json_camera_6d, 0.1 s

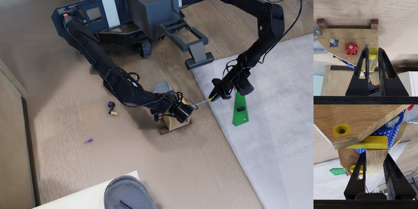R 81 2 1136, 19 9 98, -36 -92 15, 24. L 260 -28 1164, -46 60 65, 37 80 -47, 11. Camera 1129, 0 -52 -86
{"right": {"position": [0.081, 0.002, 1.136], "rotation": [-0.915, 0.379, 0.141, -0.358, -0.921, 0.153], "gripper": 0.024}, "left": {"position": [0.260, -0.028, 1.164], "rotation": [0.805, -0.025, 0.593, 0.374, 0.798, -0.474], "gripper": 0.011}}

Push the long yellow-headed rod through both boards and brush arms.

{"right": {"position": [0.081, 0.002, 1.136], "rotation": [-0.914, 0.379, 0.141, -0.358, -0.921, 0.153], "gripper": 0.011}, "left": {"position": [0.255, -0.027, 1.164], "rotation": [0.804, -0.024, 0.595, 0.372, 0.800, -0.471], "gripper": 0.000}}
